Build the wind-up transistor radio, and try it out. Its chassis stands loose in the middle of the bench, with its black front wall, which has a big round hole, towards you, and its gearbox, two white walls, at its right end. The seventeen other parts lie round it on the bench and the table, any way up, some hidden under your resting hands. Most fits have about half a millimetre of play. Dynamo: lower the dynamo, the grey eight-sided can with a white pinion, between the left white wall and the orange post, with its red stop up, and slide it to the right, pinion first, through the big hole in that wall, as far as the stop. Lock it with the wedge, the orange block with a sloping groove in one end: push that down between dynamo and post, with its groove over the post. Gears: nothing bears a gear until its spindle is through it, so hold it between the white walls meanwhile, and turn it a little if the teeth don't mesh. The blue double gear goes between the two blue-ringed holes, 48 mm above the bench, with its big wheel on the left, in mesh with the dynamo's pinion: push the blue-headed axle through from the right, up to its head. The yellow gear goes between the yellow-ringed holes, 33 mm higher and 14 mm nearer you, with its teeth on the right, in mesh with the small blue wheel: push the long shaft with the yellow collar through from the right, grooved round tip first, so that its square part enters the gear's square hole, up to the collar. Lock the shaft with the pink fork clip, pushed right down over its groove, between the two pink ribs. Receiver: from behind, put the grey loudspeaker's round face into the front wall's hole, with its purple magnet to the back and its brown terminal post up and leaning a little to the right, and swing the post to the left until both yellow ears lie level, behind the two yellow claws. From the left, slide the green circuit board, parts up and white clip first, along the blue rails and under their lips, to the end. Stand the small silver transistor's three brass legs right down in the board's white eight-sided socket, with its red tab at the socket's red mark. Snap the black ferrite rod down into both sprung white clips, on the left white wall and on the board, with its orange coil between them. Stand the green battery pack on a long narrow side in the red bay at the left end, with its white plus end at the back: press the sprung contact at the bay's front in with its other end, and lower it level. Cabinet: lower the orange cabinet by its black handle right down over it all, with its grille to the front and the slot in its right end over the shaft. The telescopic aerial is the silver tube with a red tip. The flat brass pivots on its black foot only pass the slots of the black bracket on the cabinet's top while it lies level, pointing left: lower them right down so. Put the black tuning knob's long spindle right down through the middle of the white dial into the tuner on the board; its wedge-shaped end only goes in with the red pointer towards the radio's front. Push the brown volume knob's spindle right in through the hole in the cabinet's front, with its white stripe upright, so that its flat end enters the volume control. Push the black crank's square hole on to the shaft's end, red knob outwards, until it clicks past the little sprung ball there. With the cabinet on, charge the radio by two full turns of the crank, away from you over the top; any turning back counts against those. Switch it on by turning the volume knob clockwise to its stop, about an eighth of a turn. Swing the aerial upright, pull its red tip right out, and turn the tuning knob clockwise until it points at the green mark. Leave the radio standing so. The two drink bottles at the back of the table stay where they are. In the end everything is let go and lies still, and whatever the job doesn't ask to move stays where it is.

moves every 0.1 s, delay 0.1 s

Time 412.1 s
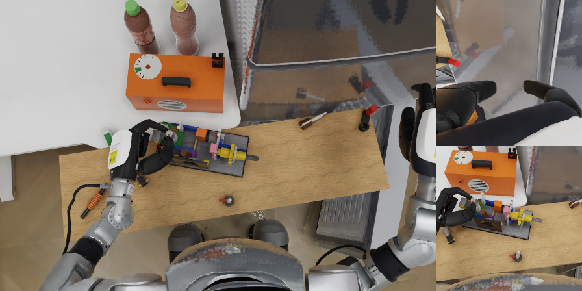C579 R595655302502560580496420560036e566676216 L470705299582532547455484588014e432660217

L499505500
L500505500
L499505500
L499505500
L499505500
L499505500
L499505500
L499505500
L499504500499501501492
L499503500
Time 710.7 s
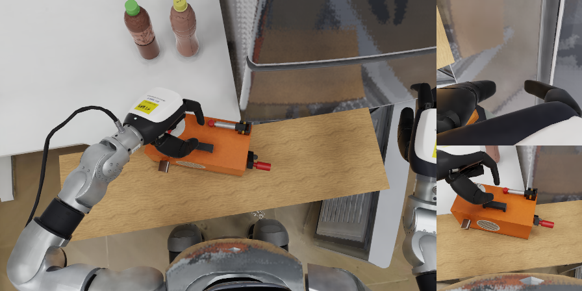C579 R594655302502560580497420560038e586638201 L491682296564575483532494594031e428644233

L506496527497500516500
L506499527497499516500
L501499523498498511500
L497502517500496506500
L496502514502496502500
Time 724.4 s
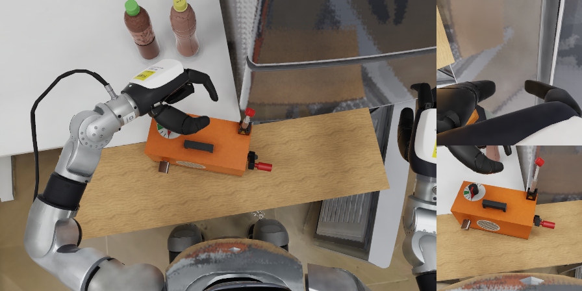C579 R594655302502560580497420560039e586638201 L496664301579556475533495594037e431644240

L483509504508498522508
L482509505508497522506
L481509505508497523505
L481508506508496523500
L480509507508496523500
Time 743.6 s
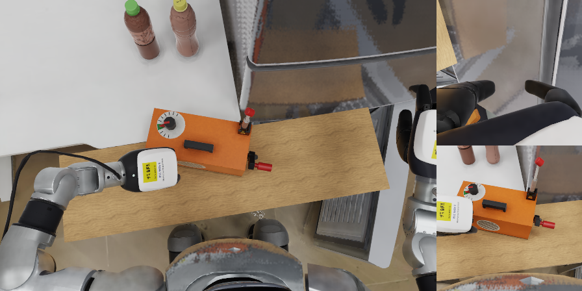C579 R592657299499563577498423563040e585637199 L465708273499600502599500515000e426638228

R465515489495491507483 L501495491
R467522488494491507493 L502494491499499498500
R468527487493492507488 L500492494500497496500
R467528486493492507487 L498491498501496495500
R467528486494492507500 L497490500502495495500
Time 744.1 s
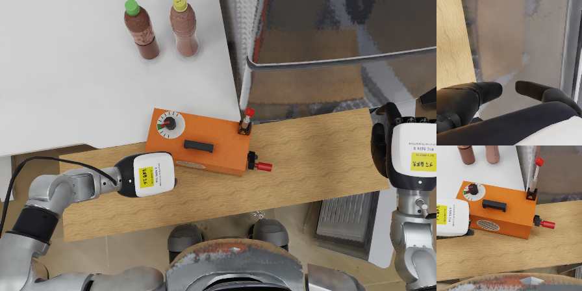C579 R579665294484569571497428569010e583636195 L463706270500600502598499518000e425634225

R468529485493492507492 L497489501503495495500
R467530485493491507491 L497489502503494495500
R467529485493492507500 L497489503503494495500
R466530485493492507500 L495487504504493495500
R465530484492492507500 L493486505505492494500
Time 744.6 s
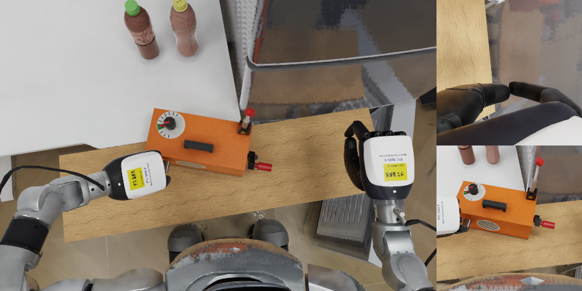C579 R567676288471573562495435575000e583637195 L460702271504600507596494526000e425628221

R466529484492491508500 L492485506505491494500
R465529484492491508500 L491484508506489493500
R464530484493491508500 L489483508506488492500
R465531482492492508500 L487484508506487492500
R465532481491492508500 L487483508506487492500
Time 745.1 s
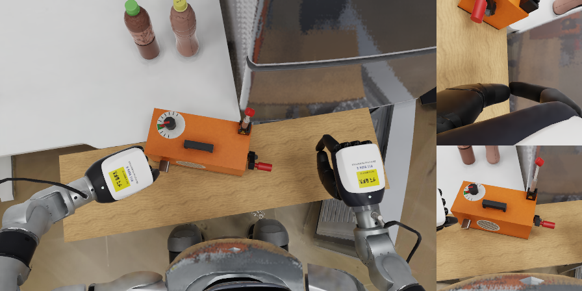C579 R554687283458575551491441580000e584640197 L456695274511598517590483540000e427620219

R464532480491492508500 L485483508506487492500
R463531481492492508500 L485484507506487492500
R462532481491492507500 L482483508506484491500
R459532481491492507500 L478481508507482491500
R468524484493494506500 L482487505505486493500
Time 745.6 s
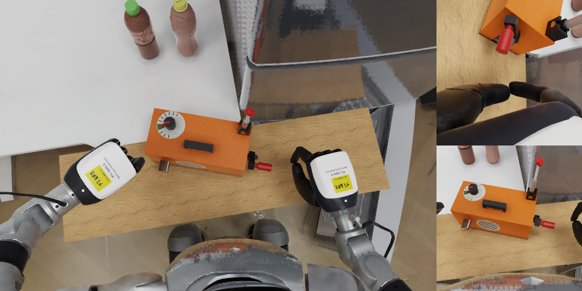C579 R542698278448575540488447584000e583646198 L450686278517593531578468554000e429614218

R480515487494496504500 L481487505505486493500
R488507490496497502500 L478485506506484492500
R490502493498498502500 L473480508507481491500
R490501493498498503500 L472479509508479491500
R490501494498498503500 L472478509508479491500
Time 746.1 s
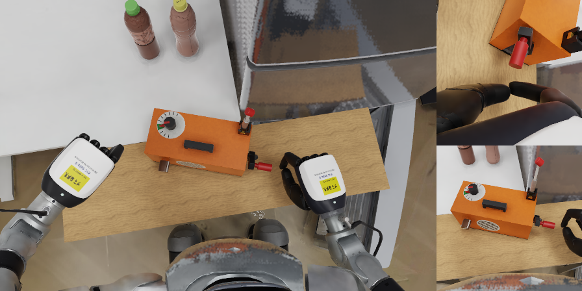C579 R539701276446576536486449585000e582649199 L442678283519587546560452565000e431611218

R492500495499499502500 L472478509508479491500
R495500497 L471479509508480491500
R497500498 L470479509508480491500e501499492
L470479509508479491500e501499490
L470481506507479490500
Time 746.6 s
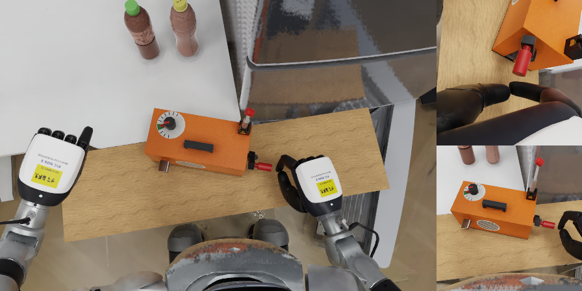C579 R537701275444575535486450586000e582649198 L433665290515574565533434567000e432610216

L469487504505479490500
L470484506506480491500
L478487504505486495500
L480490503504488496500
L482491502503489497500
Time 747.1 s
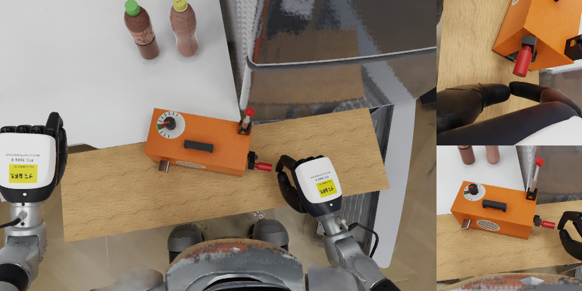C579 R537701275444575535486450586000e582650198 L424659293508566574507425566000e432609214

L482490503504489497500
L485492502503490497500e500502493
L487494503503492497500e498504494
L487501500501492498500
L486507498499492498500
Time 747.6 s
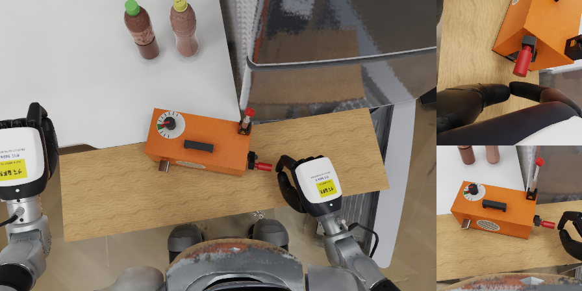C579 R537701275444575535486450586000e582650198 L419654295501560580494420560000e432610213

L488502500501493498500
L489499502502494498500
L491499502501495499500
L494499500
L497499499
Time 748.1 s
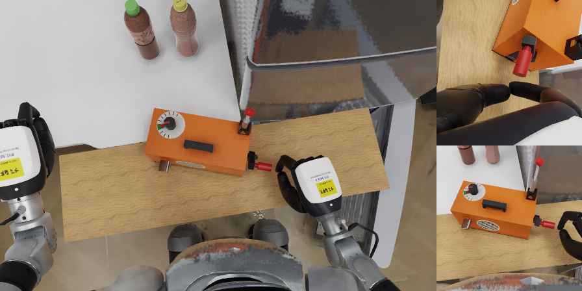C579 R537701275444575535486450586000e582650198 L416654296497559581486420558000e431611213

L498499499
L497499499
L497499499
L497499499
hold
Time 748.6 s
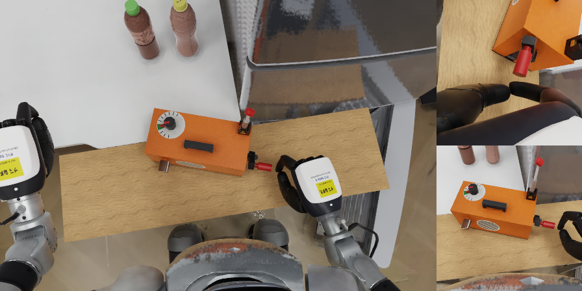C579 R537701275444575535486450586000e582650198 L415654296496559581486420558000e431611213

hold
hold
hold
hold
hold
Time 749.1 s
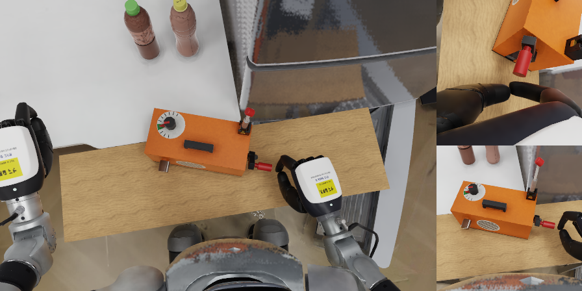C579 R537701275444575535486450586000e582650198 L415654296496559581486420558000e432611213

hold
R498500501
R496500501
R495500501
R494501500
R493501501
R493501501
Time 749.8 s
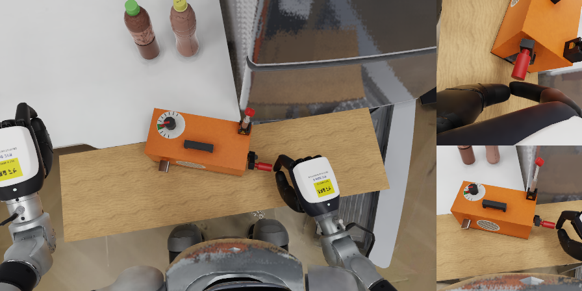C579 R535701275444575536487450585000e582651198 L415654296496559581486420558000e432611213

R495501500
R497501499
R498501499
hold
hold
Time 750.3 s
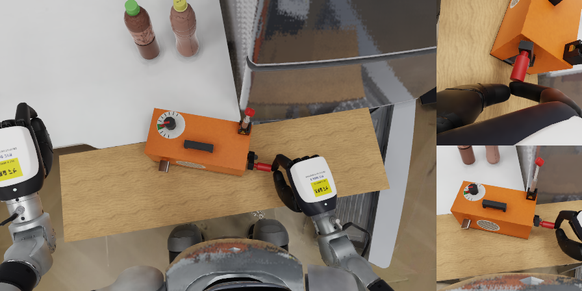C579 R534702275445575536487450585000e581652198 L415654296496559581486420558000e432611213

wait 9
R499500501
hold
hold
hold
hold
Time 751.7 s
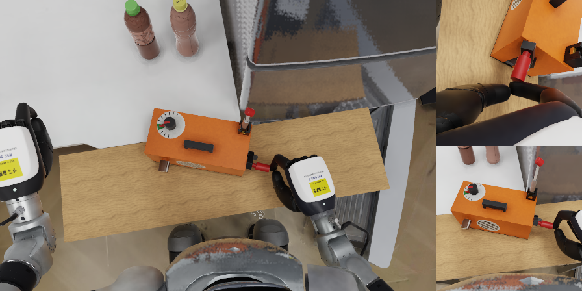C579 R534702275444575535486450586000e581651198 L415654296496559581486420558000e432611213

hold
R506499499
R512499498
R523494497
R531490497
R538478507505506497540
R543467519509510494540
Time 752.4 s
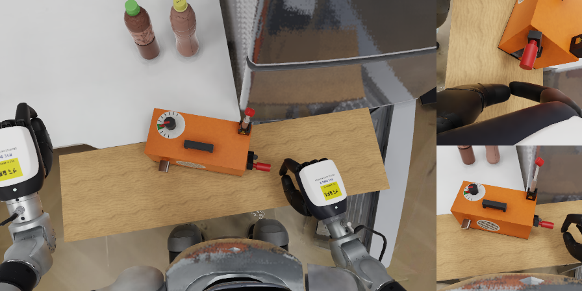C579 R542700273446577534485451586011e584644198 L415654296496559581486420558000e432611213

R547459527512513492537
R548457529513513491518
R549456529514513490511
R549456528513513490505e500486499
R550456527513513489505e500489500
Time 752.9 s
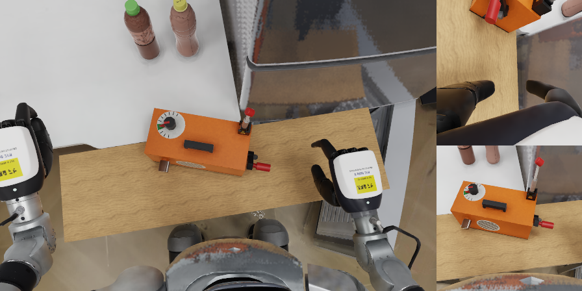C579 R560685282463576553492440580043e584636197 L415654296496559581486420558000e432611213

R551456527513513489505
R551455527513513489500
R553457525512514489500
R555458524512515489500
R556458524512515489500
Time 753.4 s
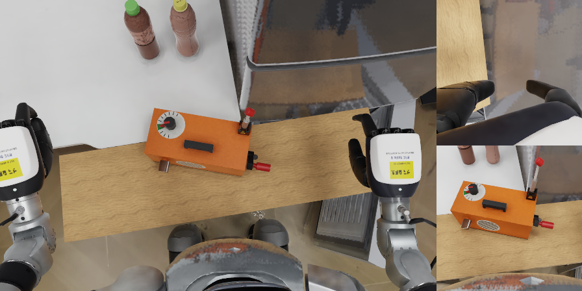C579 R577669293482569570495429570043e585634198 L415654296496559581486420558000e432611213

R556457523512515489500
R556457523511514489500
R541468515508511492500
R526480507505507496500
R515488502503504498500
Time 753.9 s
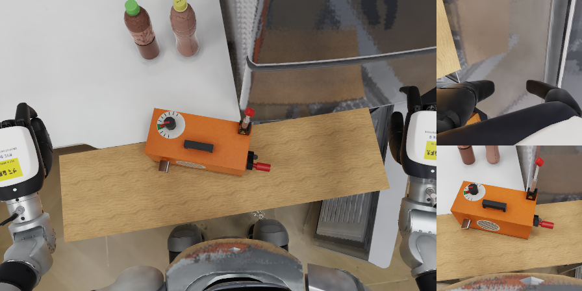C579 R592658301499563578497422563043e586635201 L415654296496559581486420558000e432611213

R511489502503503498500
R511489502503503498500
R510489502503502498500
R508491501503501499500
R504493501
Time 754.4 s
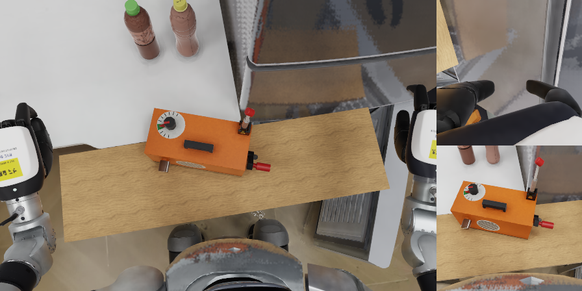C579 R594656301502561579497421561043e586635201 L415654296496559581486420558000e432611213

R501496501
R501497500
hold
hold
hold
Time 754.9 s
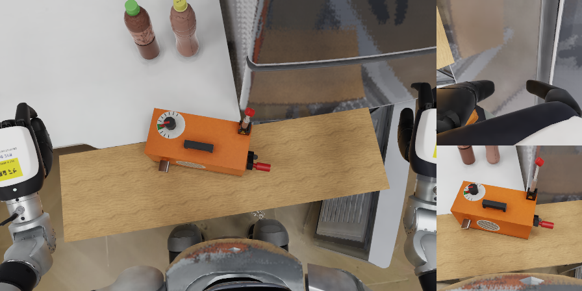C579 R594655302502560580497420560043e586635201 L415654296496559581486420558000e432611213

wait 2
L500500500500500500540
L500500501500500500540
L500500500500500500536
L500500500501500500516
L500500500500500500509
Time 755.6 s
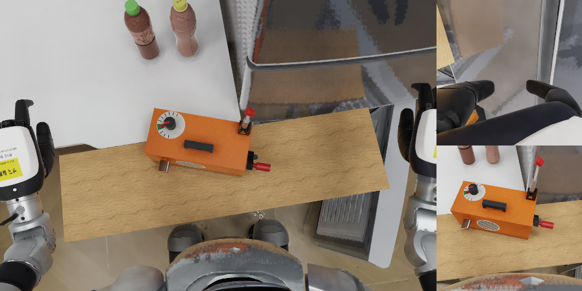C579 R595655302502560580497420560043e586635201 L415654296496559581486420558042e432611213

L500500500500500500505
hold
hold
hold
hold
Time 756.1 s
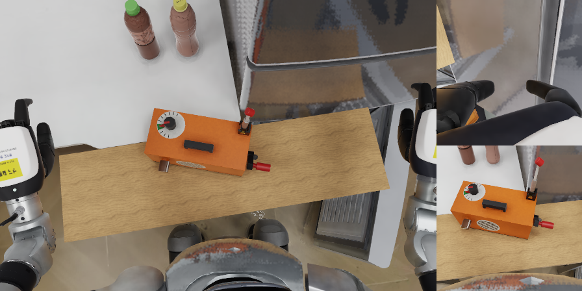C579 R595655302502560580497420560043e586635201 L415653296496559581486420558043e432611213

hold
hold
hold
hold
hold
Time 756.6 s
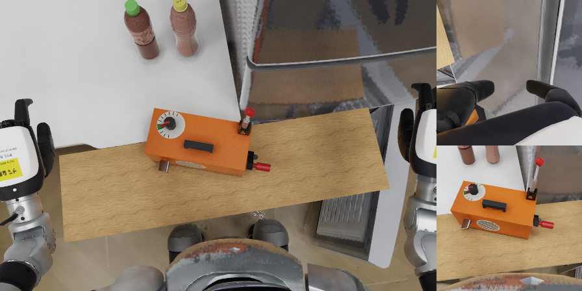C579 R595655302502560580497420560043e586635201 L415654296496559581486420558043e432611213

hold
hold
hold
hold
hold
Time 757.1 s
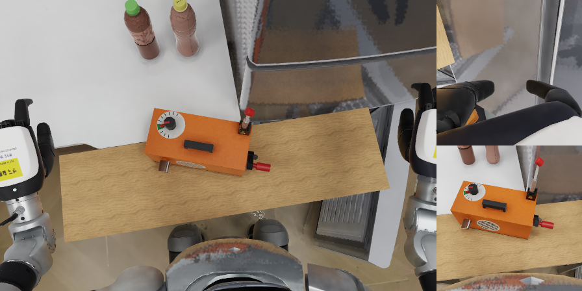C579 R595655302502560580497420560043e586635201 L415654296496559581486420558043e432611213

done
